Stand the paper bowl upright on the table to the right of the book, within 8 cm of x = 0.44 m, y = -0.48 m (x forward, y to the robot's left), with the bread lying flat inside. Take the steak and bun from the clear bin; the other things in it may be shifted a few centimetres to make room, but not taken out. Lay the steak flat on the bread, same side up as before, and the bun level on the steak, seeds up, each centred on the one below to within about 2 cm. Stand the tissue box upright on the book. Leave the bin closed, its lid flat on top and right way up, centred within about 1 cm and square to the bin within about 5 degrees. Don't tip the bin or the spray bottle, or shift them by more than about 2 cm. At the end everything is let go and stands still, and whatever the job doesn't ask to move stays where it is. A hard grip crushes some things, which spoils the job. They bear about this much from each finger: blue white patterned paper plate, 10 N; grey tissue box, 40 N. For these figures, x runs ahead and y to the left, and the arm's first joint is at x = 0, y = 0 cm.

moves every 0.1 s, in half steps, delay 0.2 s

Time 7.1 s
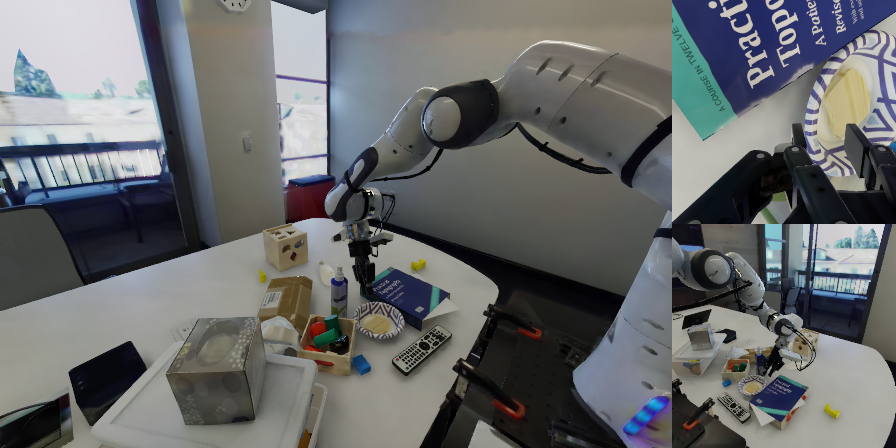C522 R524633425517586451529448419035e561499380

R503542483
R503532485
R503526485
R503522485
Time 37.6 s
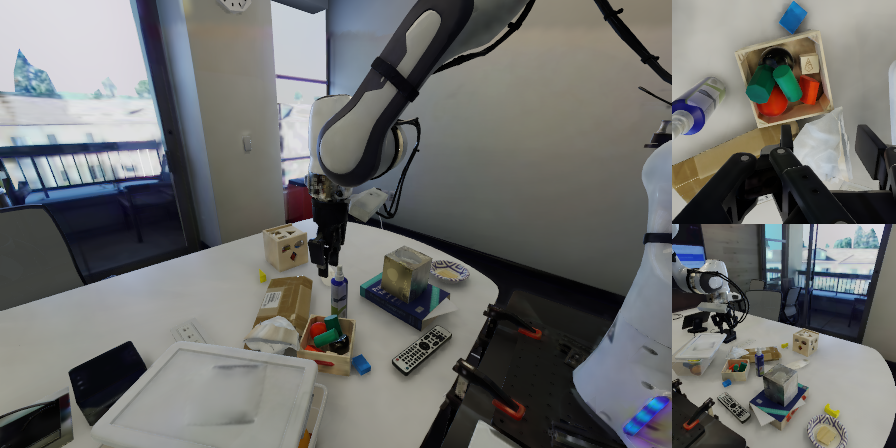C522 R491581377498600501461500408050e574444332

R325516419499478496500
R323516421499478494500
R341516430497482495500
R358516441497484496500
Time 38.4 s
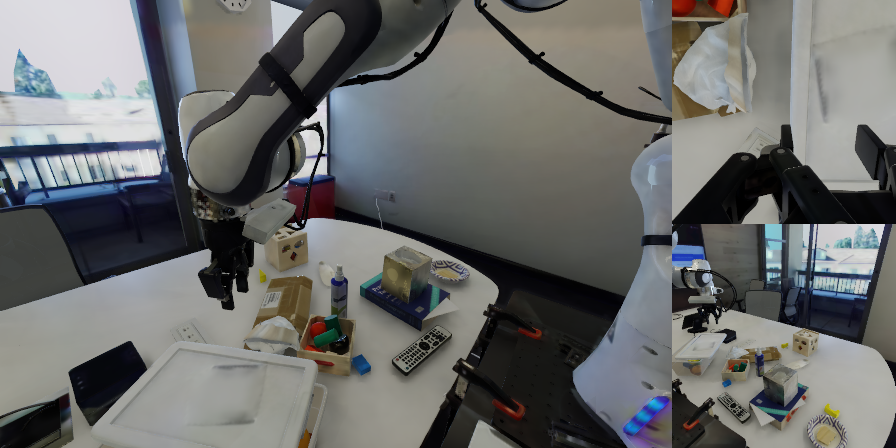C522 R450581353499600501483501402050e553458329

R488504502
R490502502
R490504500
R491504498
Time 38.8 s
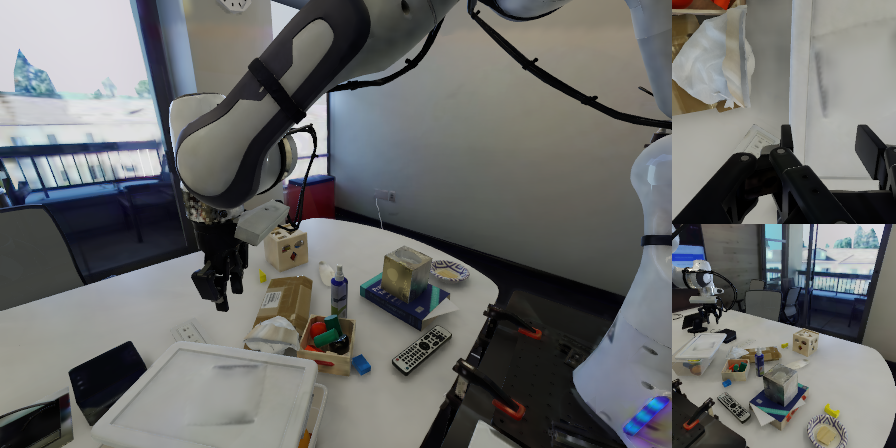C522 R448582354499600501483501401050e551460330

R495504497
R497502496
hold
hold
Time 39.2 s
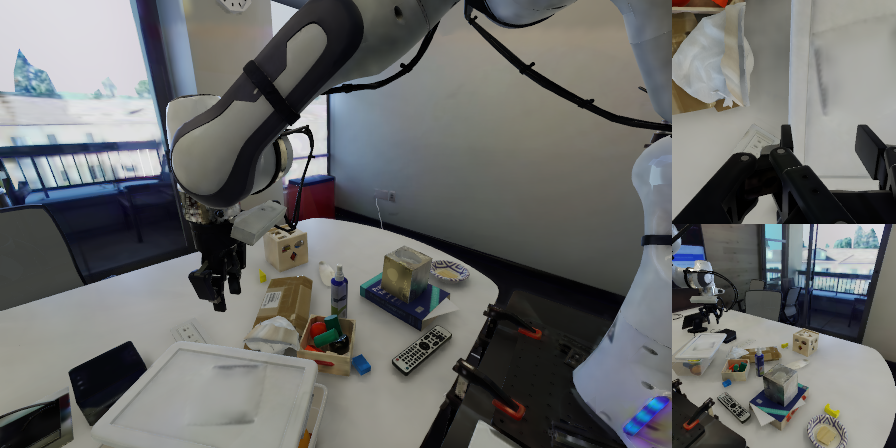C522 R446583354500600500483500401050e550461330

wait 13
R507530503
R509562504
R510598508
R505626513
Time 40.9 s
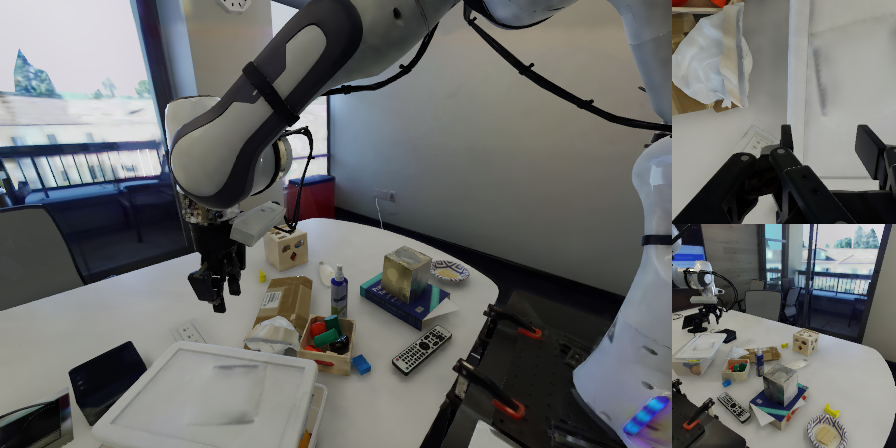C522 R447584354501600500483500402050e549462331

R501640514
R496642513
R492620510
R487598509501496504500
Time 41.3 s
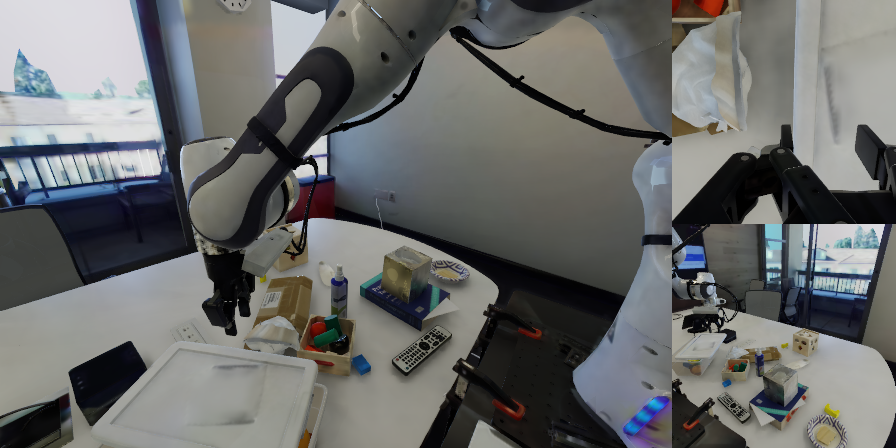C522 R450599354502600499482500402050e545468332

R482566510501496506500
R478546511501496506500
R478534511501496506500
R480530510501496506500
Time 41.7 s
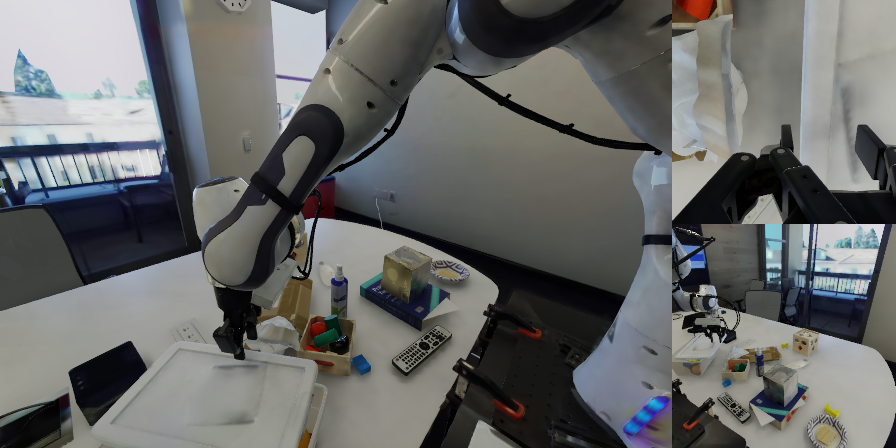C522 R451612354502600499482500402050e541474333

R482524510
R483520507
R483516507
R483514507
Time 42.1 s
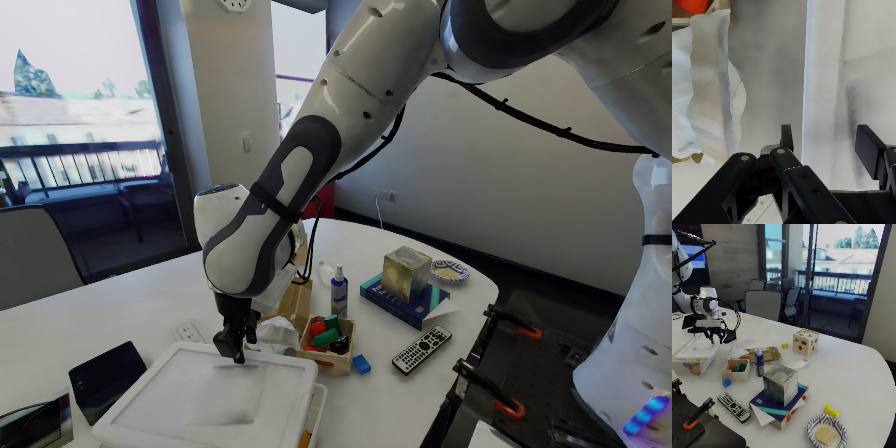C522 R451616354502600500482500402050e539477334

R483514507
R485514507
R487514507
R491510506
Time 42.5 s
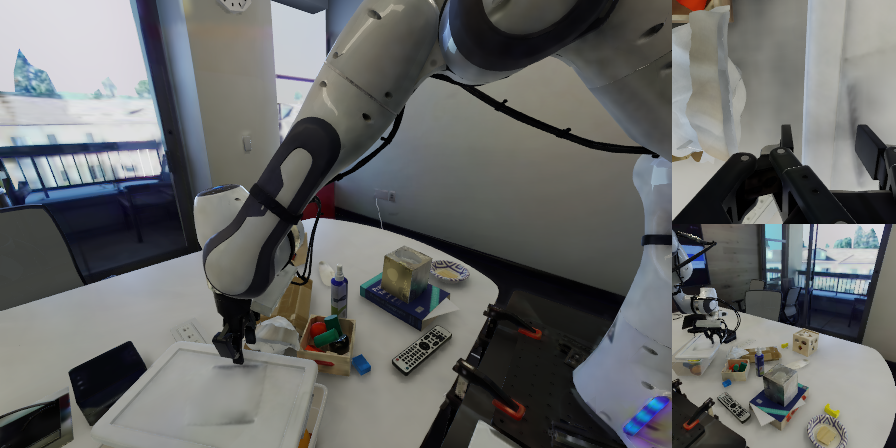C522 R450616355501600500482500402050e539477334

R495504505
hold
hold
hold
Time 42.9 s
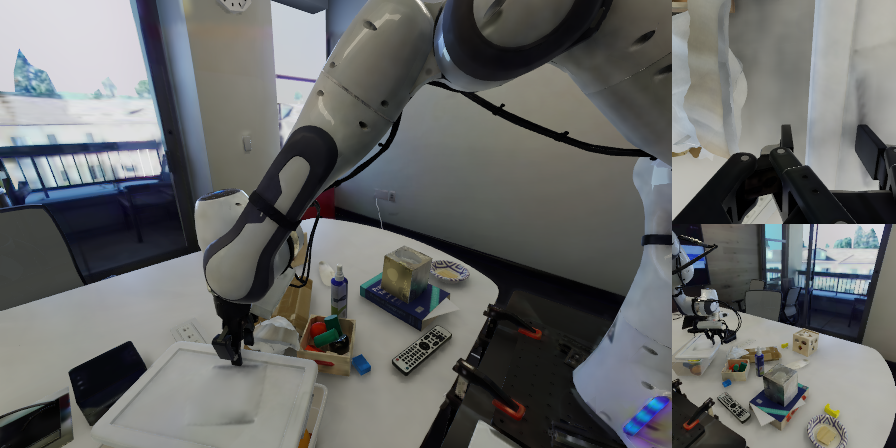C522 R449618356500600500483500401050e538479334

R502498498
R504498497
R504498497
R504498497
R504498497
R504498497
R504498497
R504498497
R504498497
R504498497
R504498497
R504498497
R504498499
R504498499500502498460
R502498500500502498460
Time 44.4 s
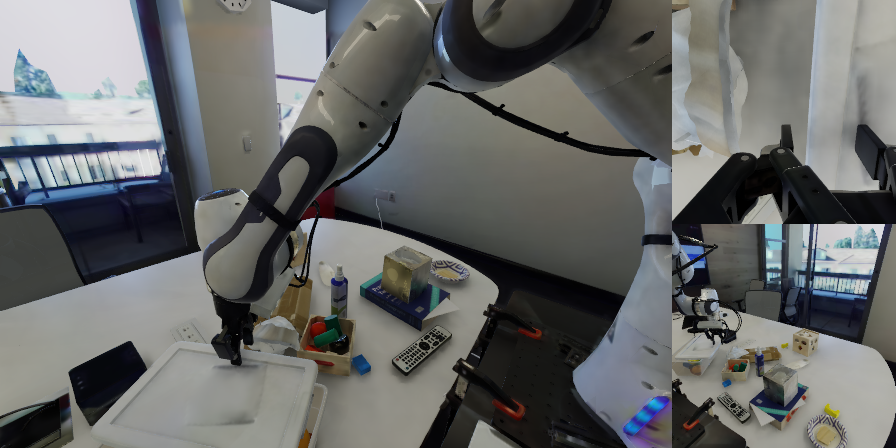C522 R448618356500600500484500401050e538479334

R502498500500502500460
R504500499500502498470
R504502499500502498480
R504502499500500498488
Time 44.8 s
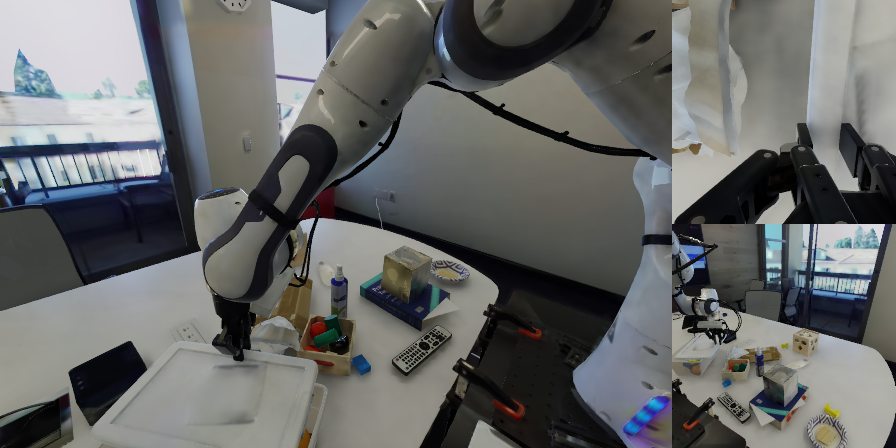C522 R448617355499600500484500401024e538479334

R504502499500500498489
R504502499500500498490
R504502499500500498490
hold
hold
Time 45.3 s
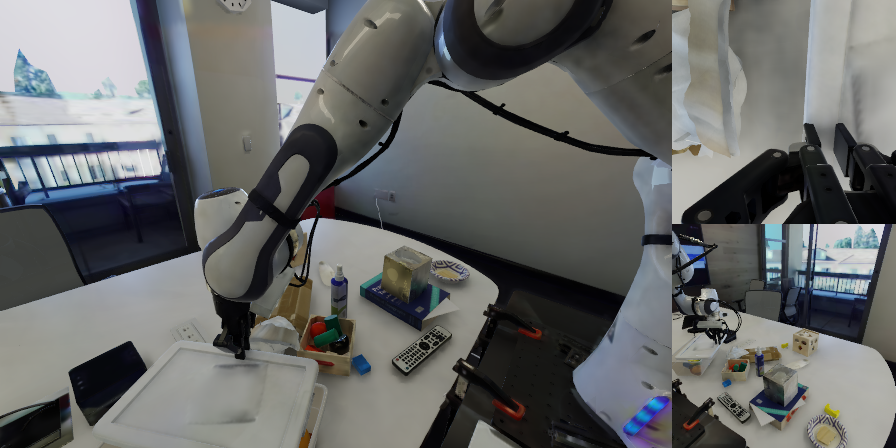C522 R448617355500600500483500401017e538479334

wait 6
R498490502
R498478502
R498460502
R496442503
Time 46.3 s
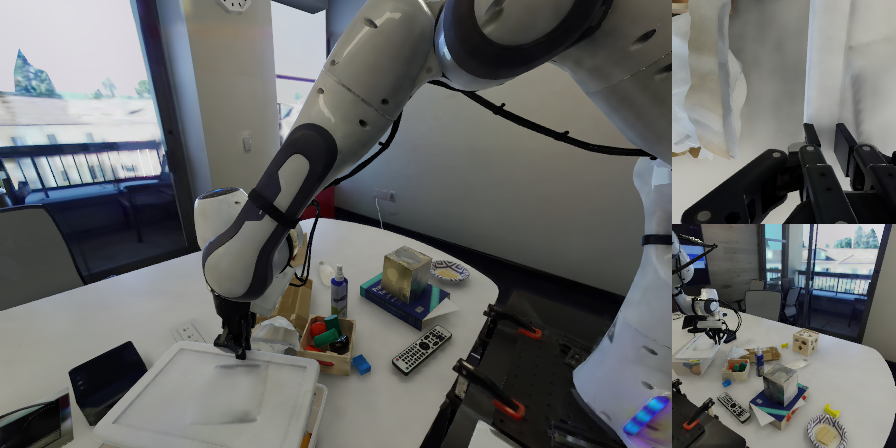C522 R449617355500600500483500401018e539478334

R495446503
R495458503
R496472503
R498484502
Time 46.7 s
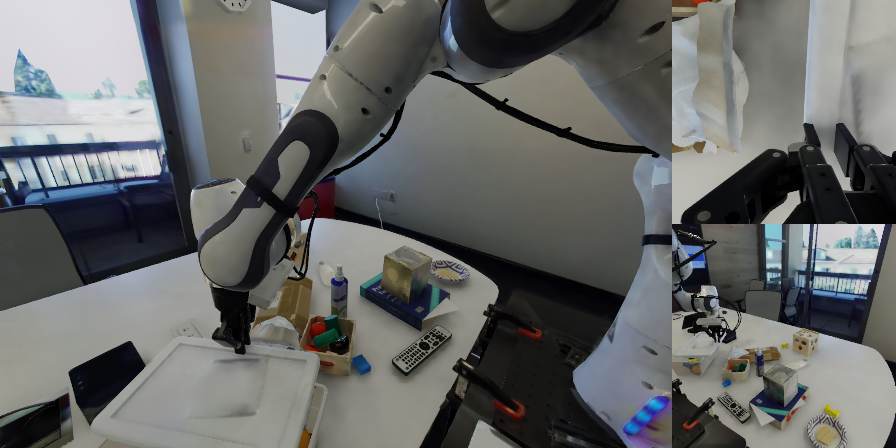C522 R449613355502600499483500401018e540476334

R496488503
R495486503
R495486503
R495488503
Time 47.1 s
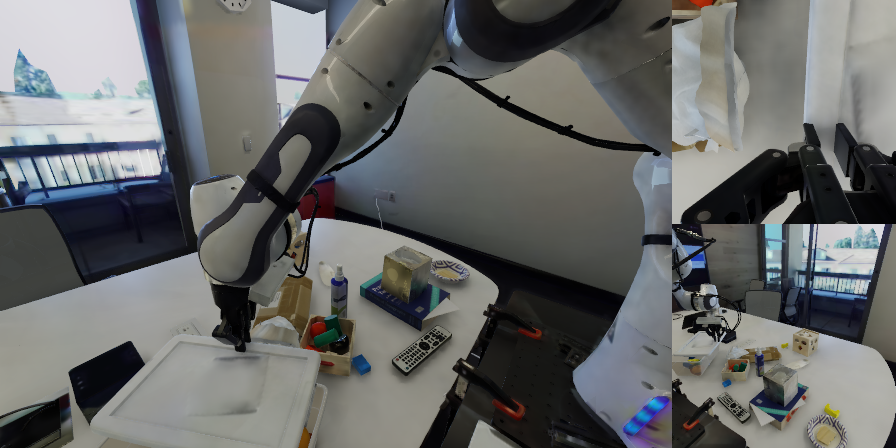C522 R449612355502600499483500401018e540475334

R496494501
hold
hold
R498504500
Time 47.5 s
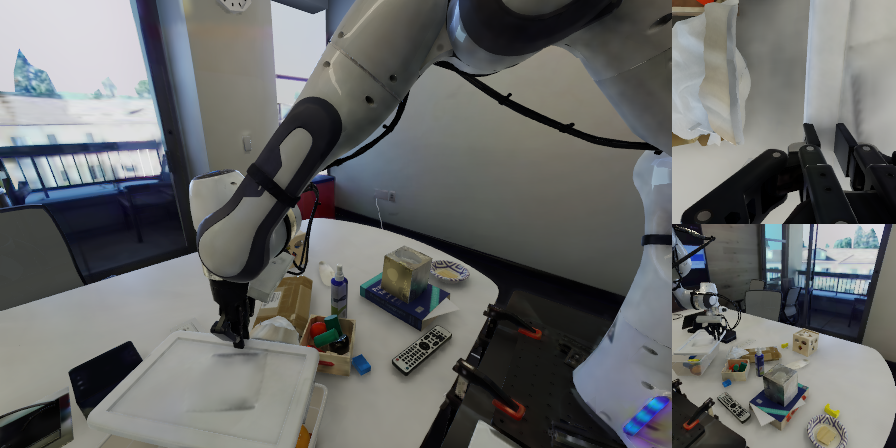C522 R449610355501600499483500401018e541474334

hold
hold
hold
hold
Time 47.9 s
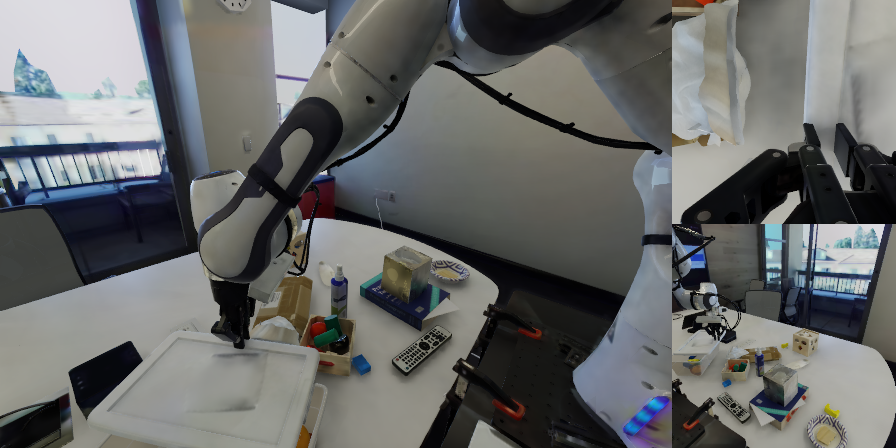C522 R449610355500600500483500401018e541474334

R496502489500518500490
R492502479500536500490
R489502464502558500490
R484502450502572500490
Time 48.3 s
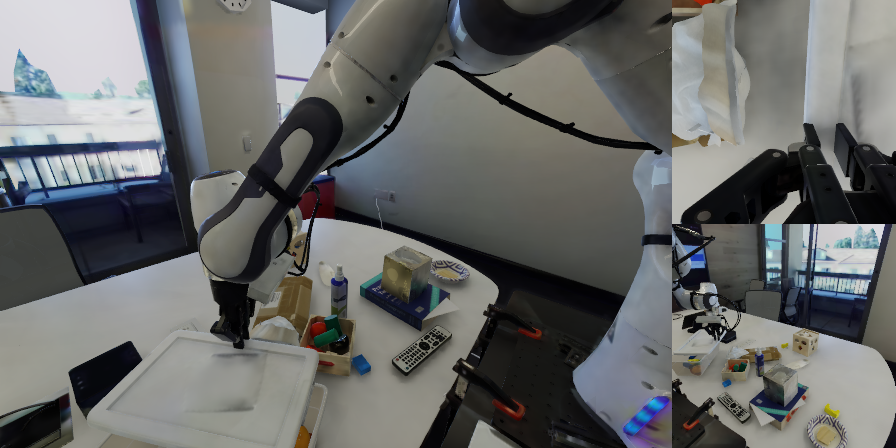C522 R449610355500600499480500402018e541474333

R483502444502580500490
R483502444500584500490
R483504448500586500490
R484506450500588500490
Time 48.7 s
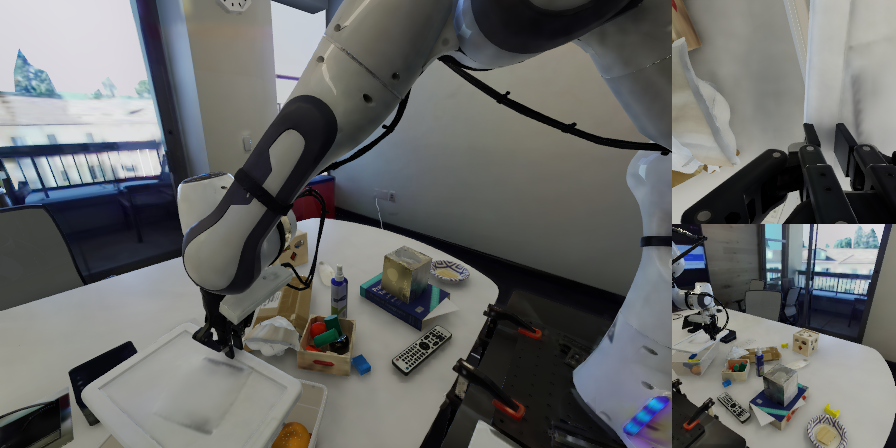C522 R447609348500600500448500415018e540474327

R484508452502588500490
R484510450502588498490
R482518453502584498490
R483526455500580498490
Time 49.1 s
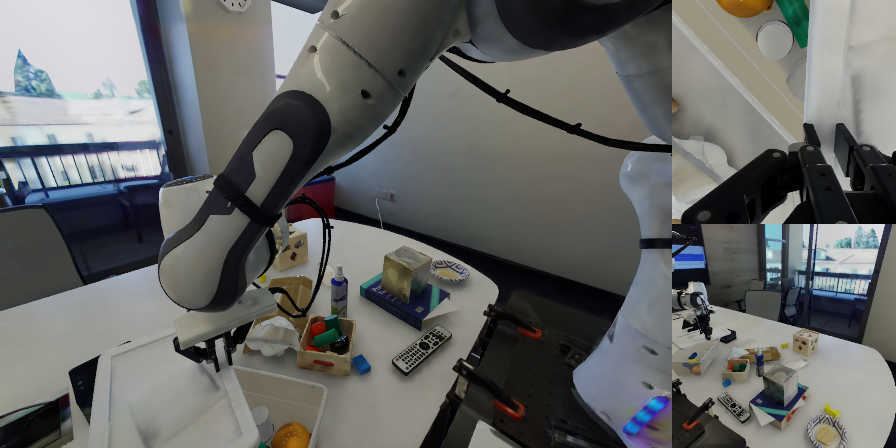C522 R445609341499600500420499440018e539474320

R483536469500560498490
R484542481500542498490
R484544493500524498490
R484542501500514498490
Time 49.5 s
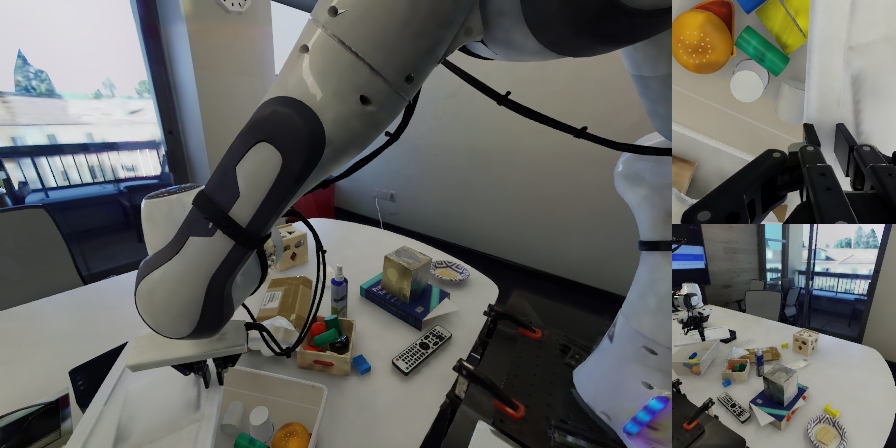C522 R444611333499600500403499478018e538475313

R484532501500508500490
R484522501500506500490
R484514499
R484510499
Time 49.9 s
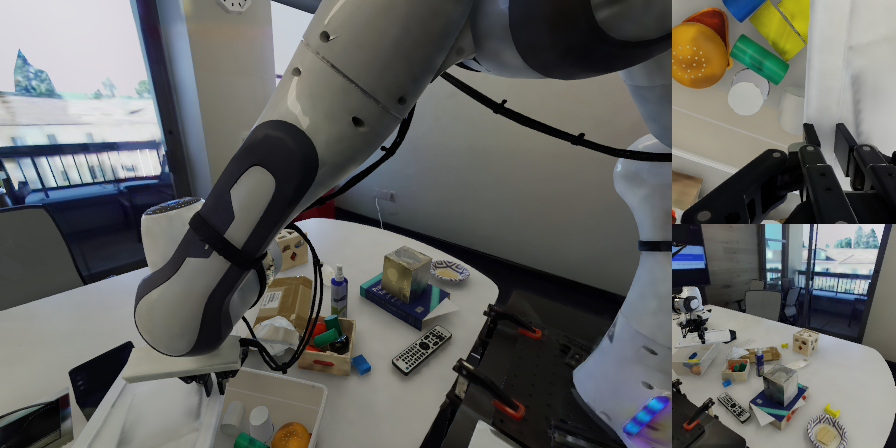C522 R444615333500600500401500484018e536478312

R484510499
R485510499
R489510498
R494510499
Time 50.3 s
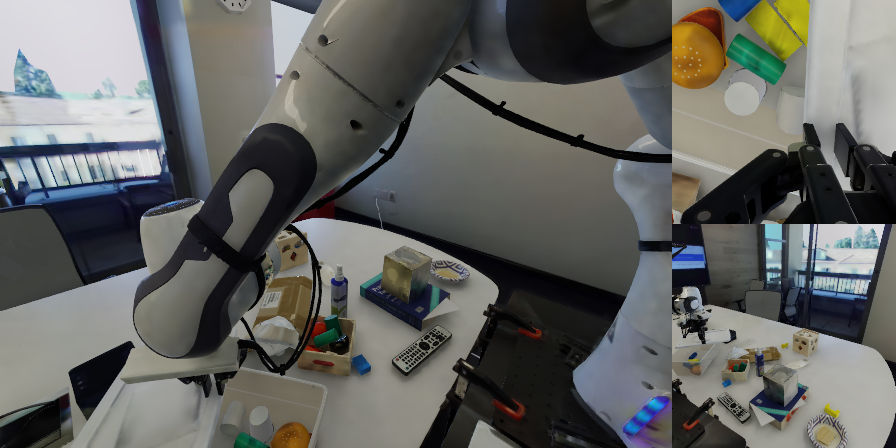C522 R443615333500600500401500484018e536479312

R498506498
hold
hold
hold
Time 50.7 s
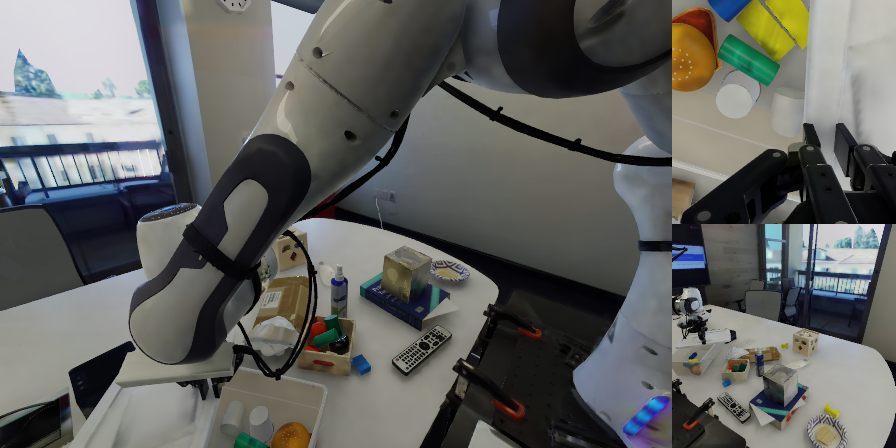C522 R441617332499600500401499486018e535481312

R504498499
hold
hold
R502498500500500500540
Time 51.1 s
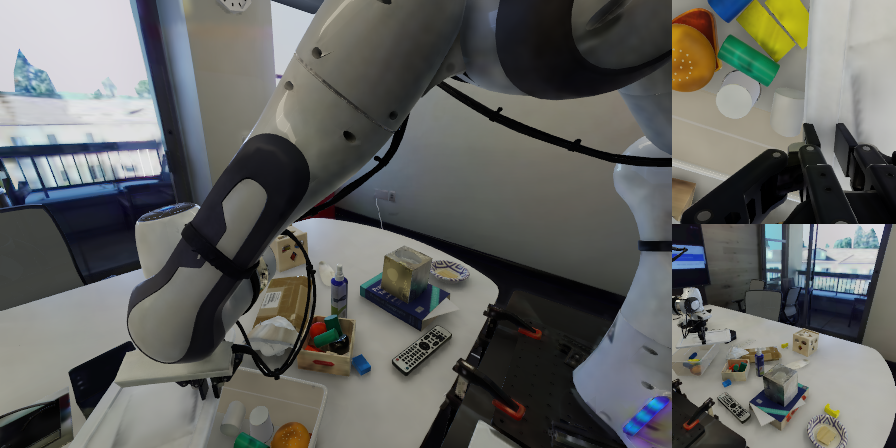C522 R441617332500600500401500486018e535481312

R502498500500500500540
R502498500500500500540
R502498500500500500540
R502498500500500500540
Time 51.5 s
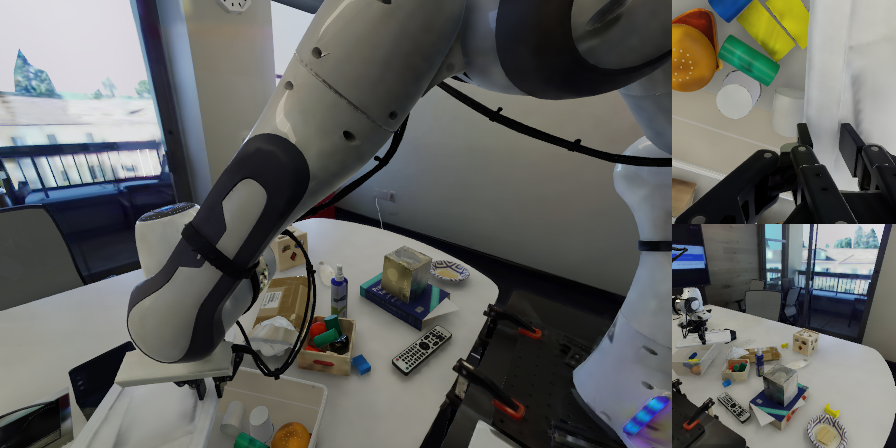C522 R442617332500600500401500486032e535481312

R502498500500500500540
R502498500500500500532
R502498500500500500523
R502498500500500500514
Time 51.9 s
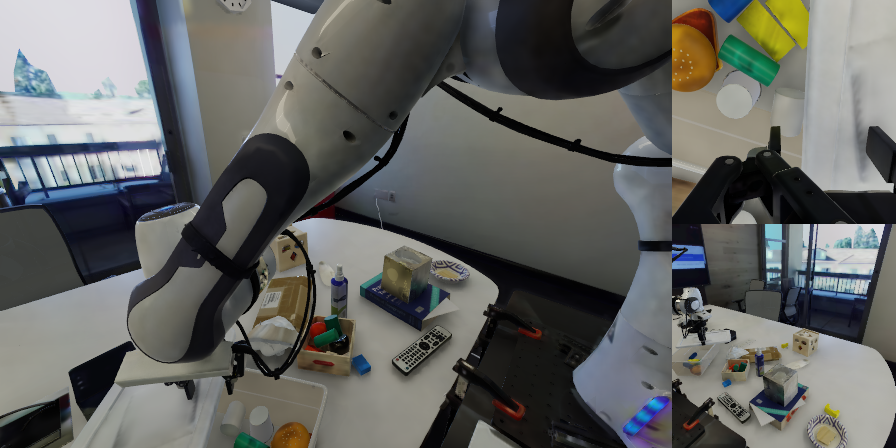C522 R442617332500600500401500486069e535481312

R502498500500500500505
hold
hold
hold
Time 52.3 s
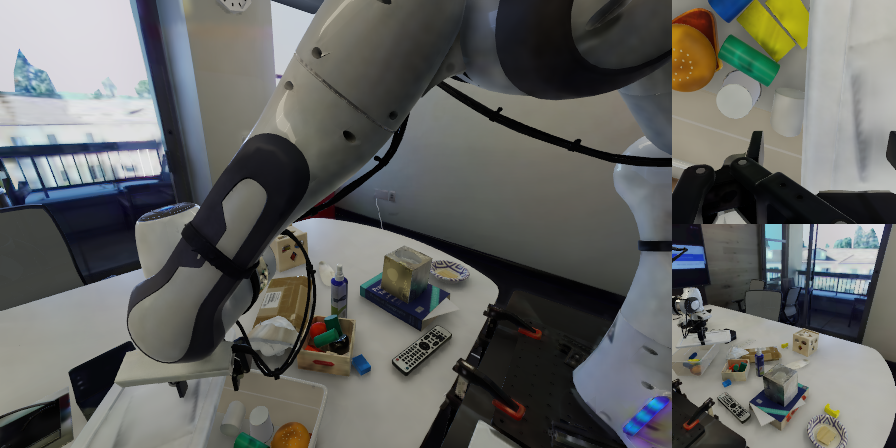C522 R441617332500600500401500486087e535481312

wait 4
R506474499500498498500
R508450498500494498500
R529444490499468494500
R550450486500440492500
R567472478500418490500
R576490474500408488500
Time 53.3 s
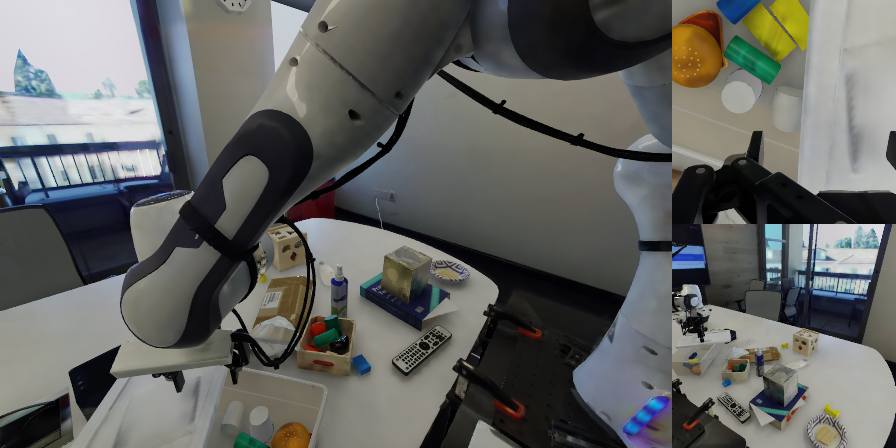C522 R442611332501600500402501480087e537477313

R580502474502404487500
R579506478502402487500
R577506478504402489500
R573504479504402491500
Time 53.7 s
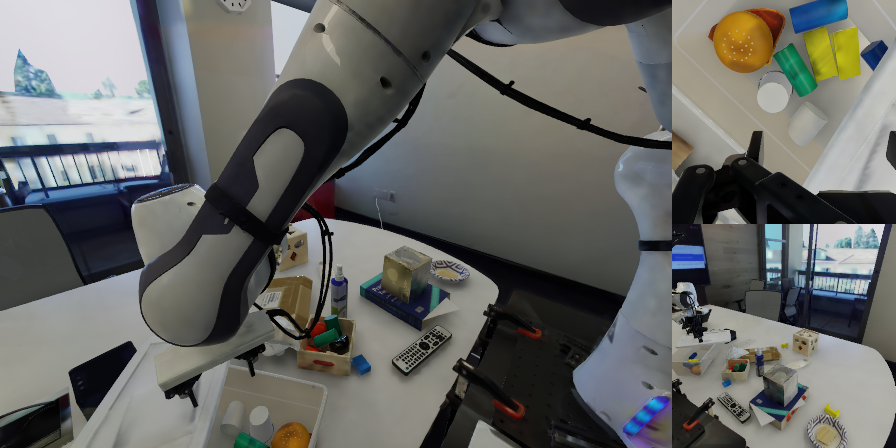C522 R453609328508600502420507440087e541471313

R569504478505402493500
R567504478505402495500
R558512482507402495500
R550520484509402496500
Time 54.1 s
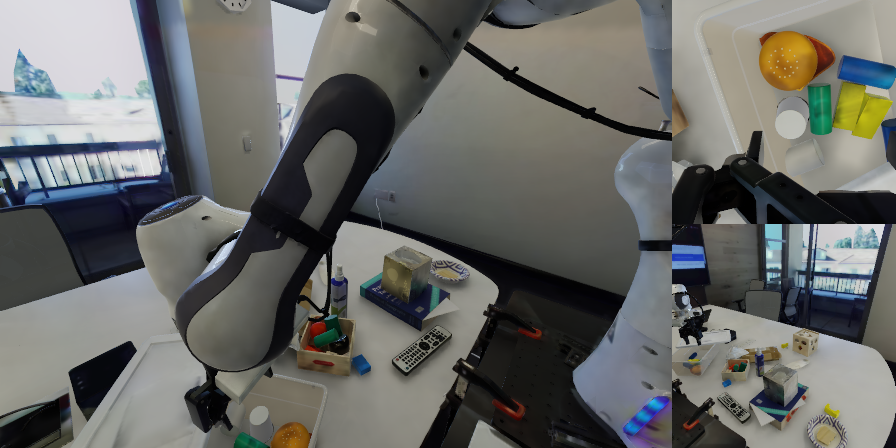C522 R464611324512599509457513411087e544467313

R531516490506428499500
R515512493502456502500
R502504498500476502500
R492498502501484504500
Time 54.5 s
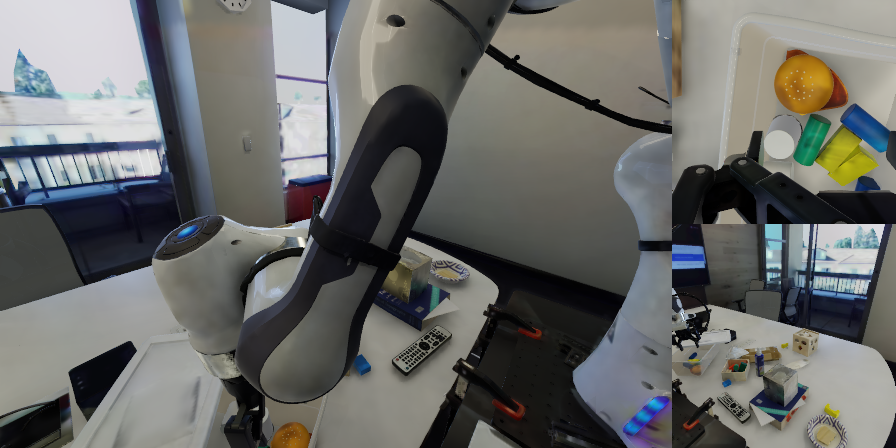C522 R472613322511598517496517402087e546464312

R490498502501488504500
R490498502501490504500
R494500501500494502500
R496500503
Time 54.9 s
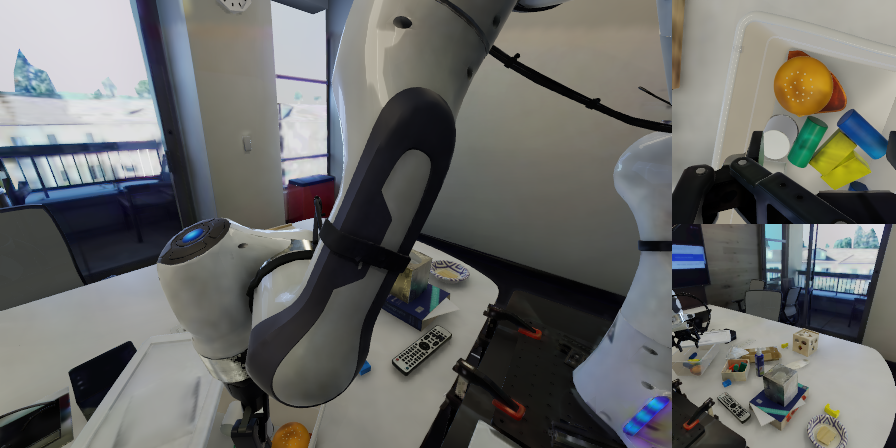C522 R472613321510598517501517402087e546464311

hold
hold
hold
hold
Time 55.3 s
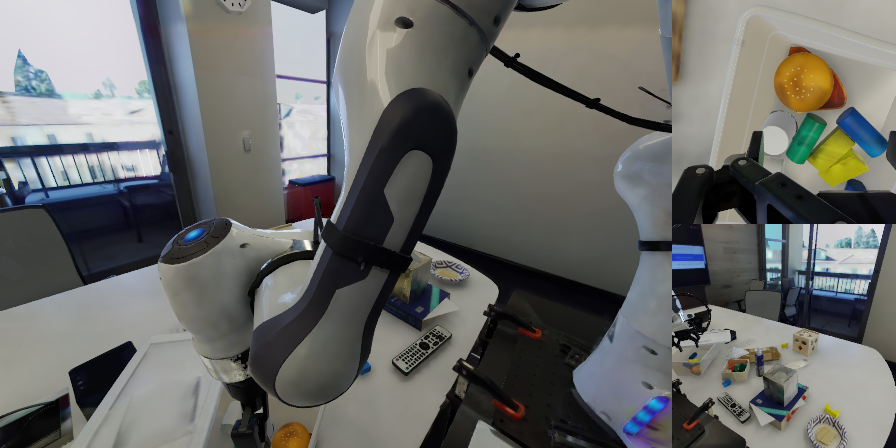C522 R471613321508598518504517402087e546464311

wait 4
R506524499
R510548500502502500500
R516574499504504501500
R518594500504506501500
R516606499506508501500
R514608499506510501500
R507600503506510501500
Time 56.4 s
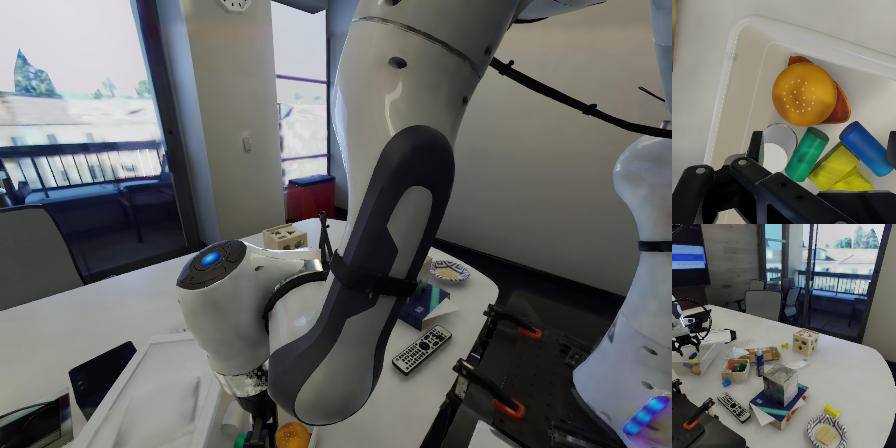C522 R475621322508598518504518402087e543467310

R499594504504508501500
R491586506504506501500
R487582507503506504500
R485570505503506504500
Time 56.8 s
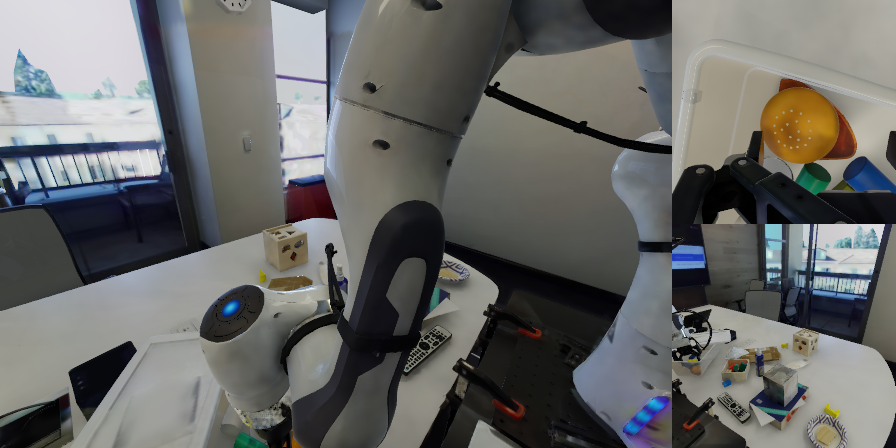C522 R479634322509598520503520402087e538476308

R484560503502506502500
R484542501
R484528501
R485518497498504502500
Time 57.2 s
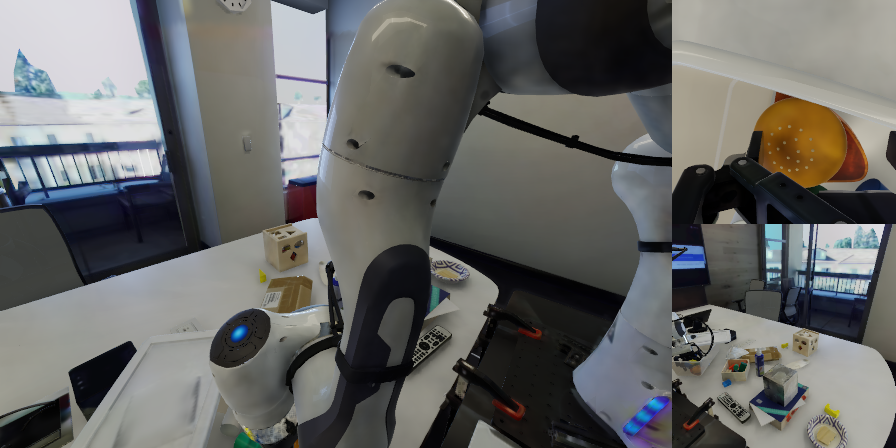C522 R479642323509597520502520402087e535482307

R488514492496504503500
R490512490494502501500
R491512485490500502500
R493510483488500500500
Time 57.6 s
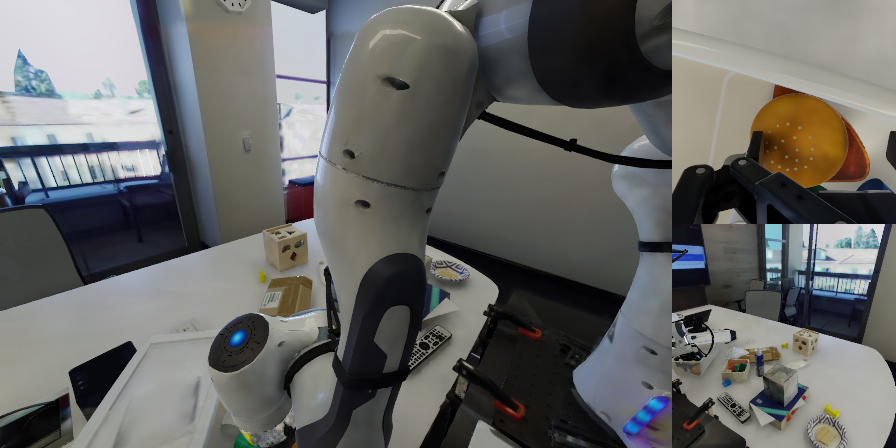C522 R478643323509598520502520402087e534483308

R493508483488498500500
R495506485487498498500
R494504483485498499500
R496504478485498499500
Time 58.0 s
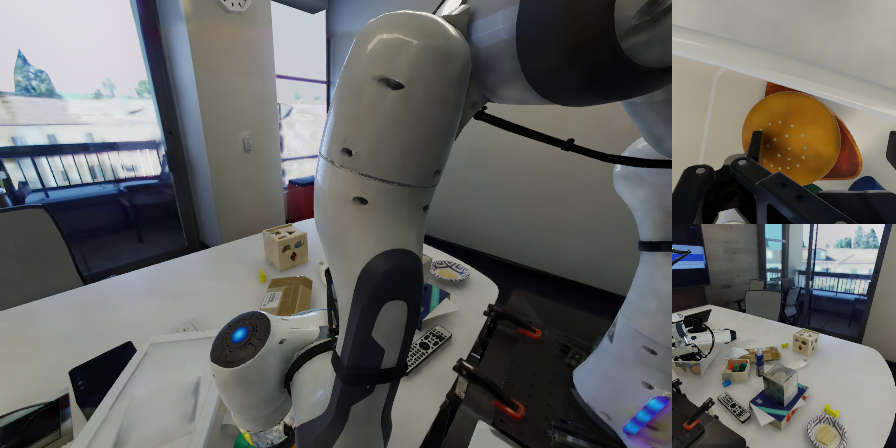C522 R477644321508598517503517401087e534483310

R496504478485498499500
R497504476485496499500
R499504474485496499500
R499504474485498499500
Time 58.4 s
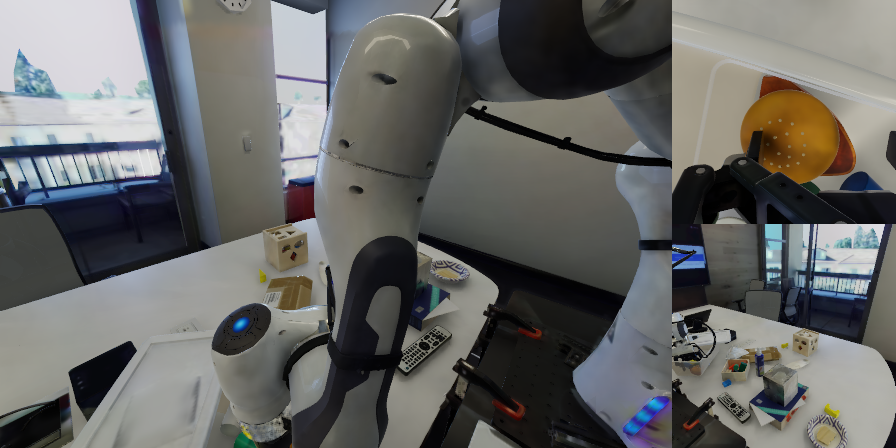C522 R477643320508599513505513401087e534483313

R501506473485498499500
R501504475485498499500
R501504475485498499500
R499502484487494498500
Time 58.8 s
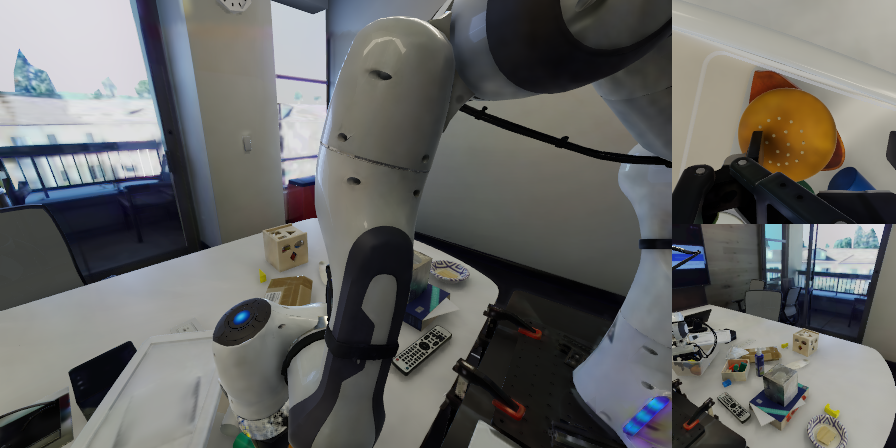C522 R476643318508599509508508401087e534482317

R498500492487488498500
R494500501489486498500
R491498508491484498500
R484504509493484497500
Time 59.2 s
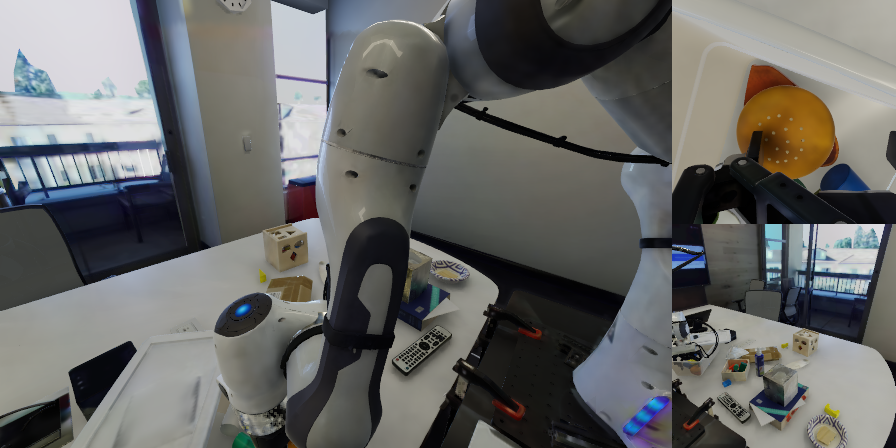C522 R476642318508600505512505401087e535482319

R477508507493484497500
R472512504495486497500
R470518502495488497500
R468522502497490496500
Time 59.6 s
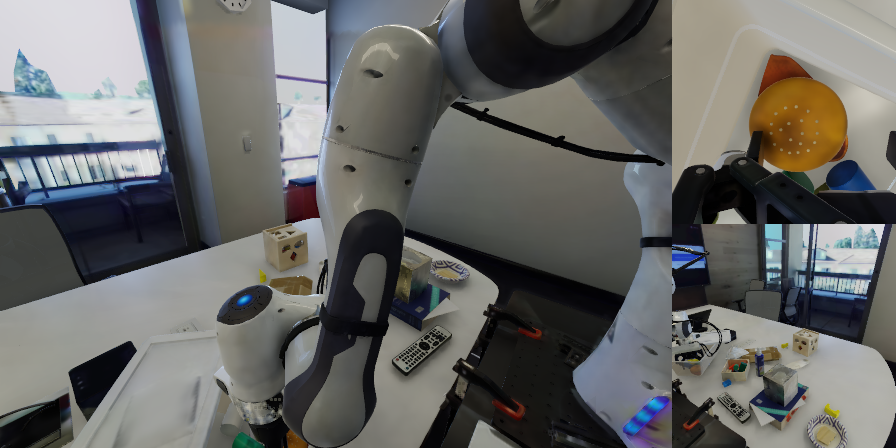C522 R475642320507600504520502402087e535482323

R468526502497492495500
R478526500497498495500
R487526496
R495528495495502497500
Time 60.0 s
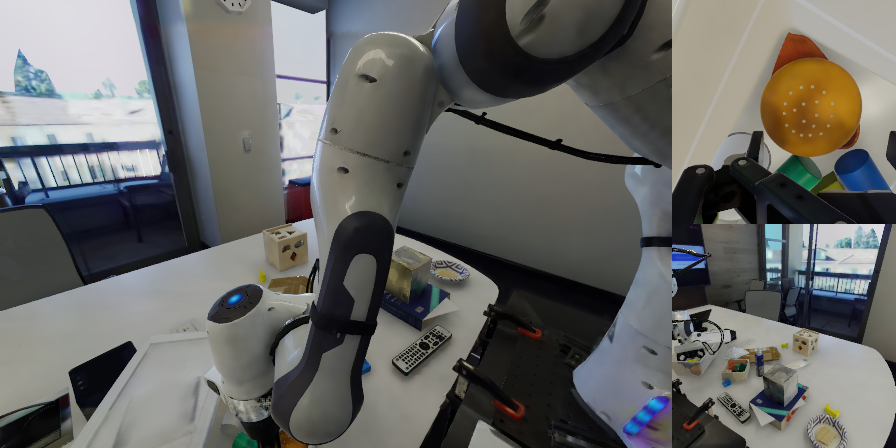C522 R471642321507600504527502404087e534484324

R499530494495502497500
R497530495
R493532495
R491528494
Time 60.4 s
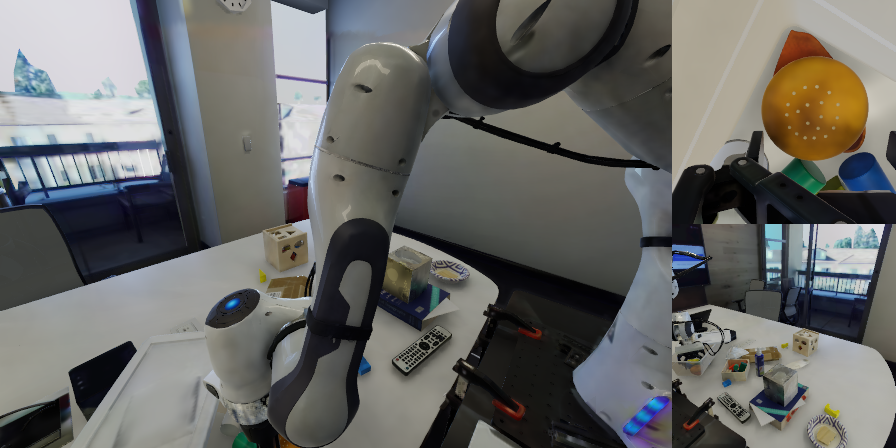C522 R471644321508600504527502404087e533486324

R489522494
R489518494
R489516494
R489514494
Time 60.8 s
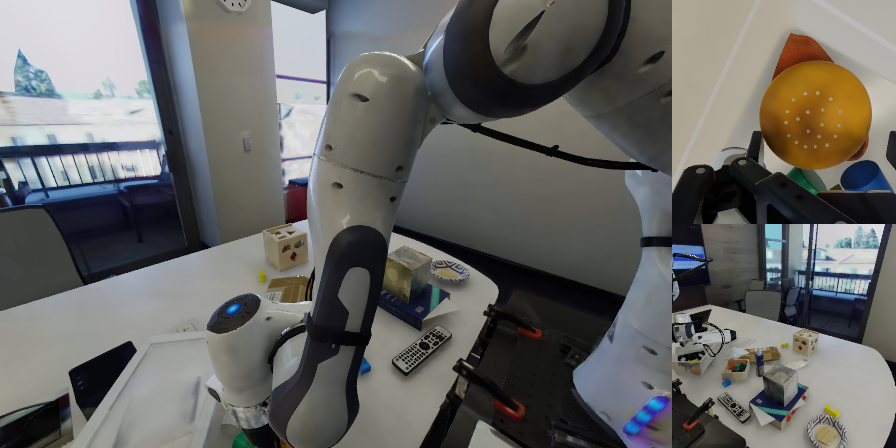C522 R472646321508600504527501404087e533488324

R489514494
R491514496
R495510497
R498506498
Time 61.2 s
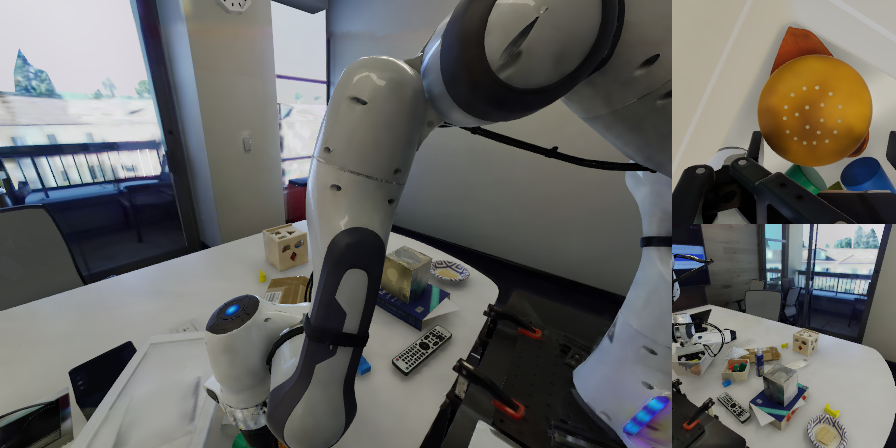C522 R471647321508600503526501404087e532489325

hold
R504502499
R506502499
R506502499
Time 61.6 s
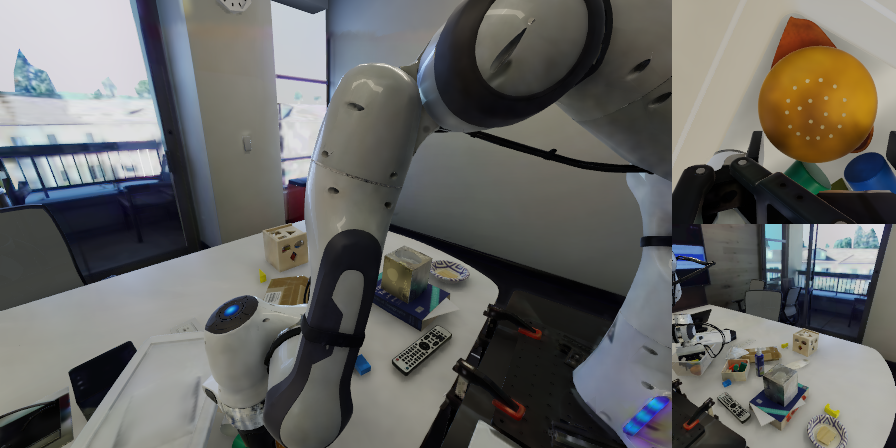C522 R470648321508600502526500403087e532490326

R504502499
R504502499
R504502499
R504502499
R504502499
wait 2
R505498497
R509494496500502500500
R513494495500508500500
R519494492500512500500
R523496491500516500500
R528496488500518500500
